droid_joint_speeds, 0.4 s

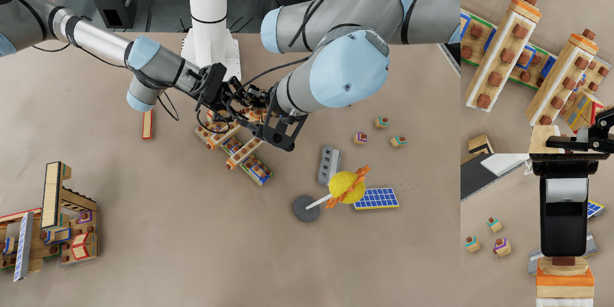R joints 26 -49 79 -17 105 39, 427 103 191, 18 83 -53, 81 -43 -39, 32. L joints -51 -142 -90 -49 -148 -9, 471 130 258, -47 -13 -87, -32 -89 31, 42. Camera 800 5 697, -43 7 -90, 6 100 5

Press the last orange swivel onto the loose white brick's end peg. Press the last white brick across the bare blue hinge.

[0.09, 0.09, -0.04, -0.21, 0.12, 0.25, 1.00, 0.00, 0.44, -0.54, -0.44, 0.43, -0.45, 0.52]
